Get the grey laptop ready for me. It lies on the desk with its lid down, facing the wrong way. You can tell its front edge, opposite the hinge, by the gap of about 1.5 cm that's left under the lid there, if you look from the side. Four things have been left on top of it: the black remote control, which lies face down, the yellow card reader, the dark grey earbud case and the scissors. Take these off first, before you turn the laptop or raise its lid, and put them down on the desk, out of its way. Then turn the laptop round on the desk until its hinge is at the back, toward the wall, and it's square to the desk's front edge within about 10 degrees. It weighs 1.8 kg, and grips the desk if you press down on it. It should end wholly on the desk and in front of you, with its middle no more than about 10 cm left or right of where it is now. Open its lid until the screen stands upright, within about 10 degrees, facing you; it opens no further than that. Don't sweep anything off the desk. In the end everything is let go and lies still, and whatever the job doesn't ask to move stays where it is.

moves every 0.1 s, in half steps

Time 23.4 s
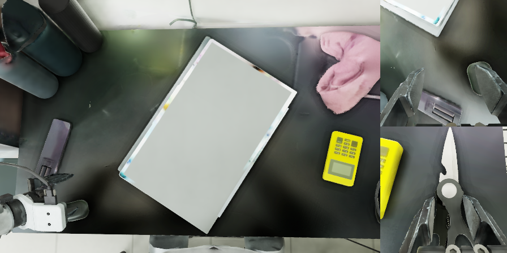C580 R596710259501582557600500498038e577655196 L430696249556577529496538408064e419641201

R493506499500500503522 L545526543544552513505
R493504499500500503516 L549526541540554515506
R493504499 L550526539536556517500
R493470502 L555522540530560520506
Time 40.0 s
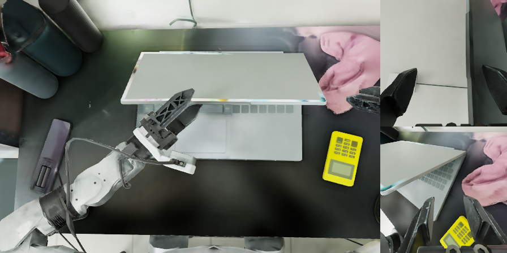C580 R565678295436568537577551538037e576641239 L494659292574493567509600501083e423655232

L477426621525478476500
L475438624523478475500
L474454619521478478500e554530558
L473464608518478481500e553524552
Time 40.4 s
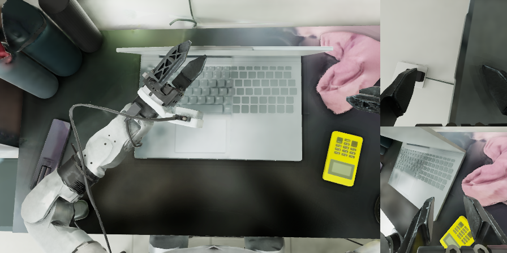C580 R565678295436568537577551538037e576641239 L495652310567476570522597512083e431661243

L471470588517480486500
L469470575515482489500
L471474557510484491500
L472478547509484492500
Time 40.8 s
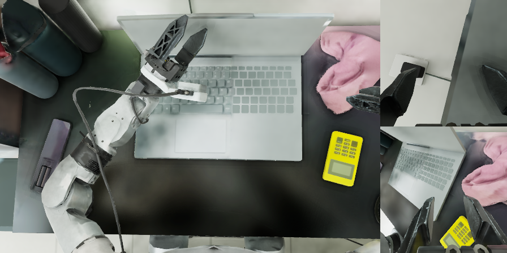C580 R565678295436568537577551538037e576641239 L494651320562468572527595518083e438663248

L474480538508486494500
L476480535507488495500
L478480526505490497500
L478478521504490495500
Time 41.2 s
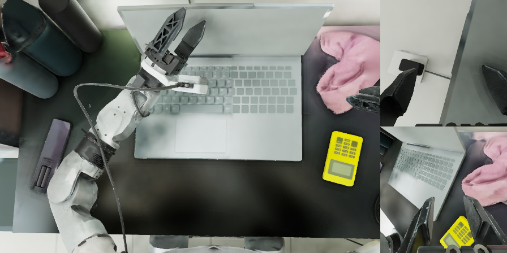C580 R565678295436568537577551538037e576641239 L493651323560466573528594521082e439663249

L471480491504492495500
L464484465504492495500
L464482437505496497500
L473472420508500494500
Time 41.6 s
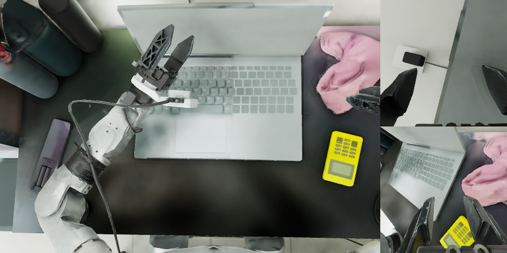C580 R565678295436568537577551538037e576641239 L487654316558469576525595520082e433664243

L473470426508500494500
L477468434509500492500
L484466463509498492500e485502472
L490468487508498494500e496504489
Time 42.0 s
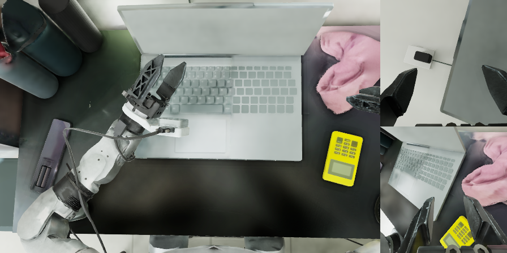C580 R565678295436568537577551538037e576641239 L484654305557467575528594520082e427664234

L493472502508498496500
L493478505507498498500
L492480506506498499500
L492482506504498498500
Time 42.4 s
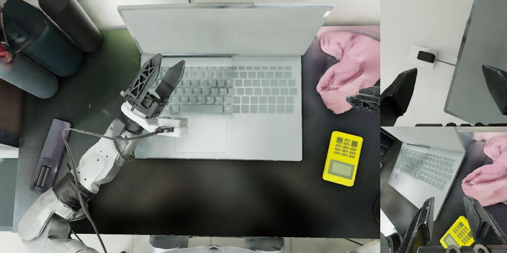C580 R565678295436568537577551538037e576641239 L484652305556466575528594522082e427665234

L495486503
L496490502
L499494502
L499496502
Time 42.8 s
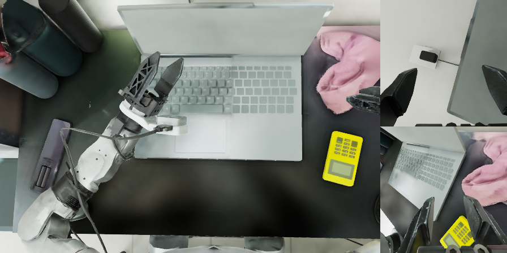C580 R565678295436568537577551538037e576641239 L484651306556465575528593523082e427664234

hold
hold
hold
hold
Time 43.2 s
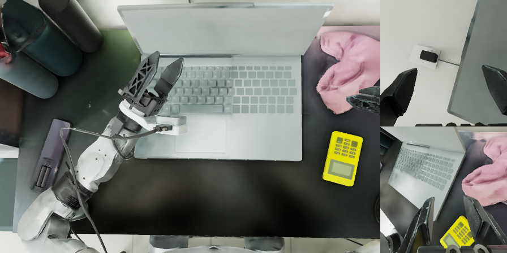C580 R565678295436568537577551538037e576641239 L483650306556465575528593523082e427664234

hold
hold
hold
hold
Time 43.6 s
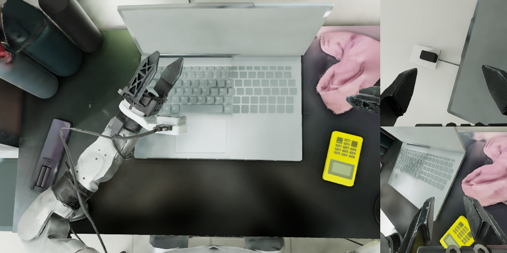C580 R565678295436568537577551538037e576641239 L483650306556465575528593523082e427664234

hold
hold
hold
hold
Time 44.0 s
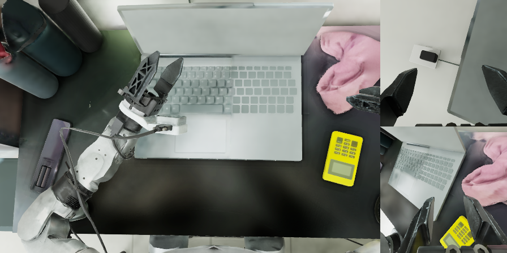C580 R565678295436568537577551538037e576641239 L483650306556465575528593523082e427664234

hold
hold
hold
hold
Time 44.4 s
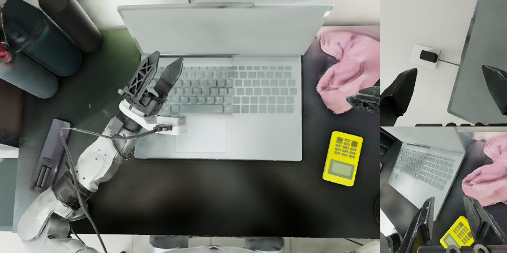C580 R565678295436568537577551538037e576641239 L483650306556465575528593523082e427664234

done
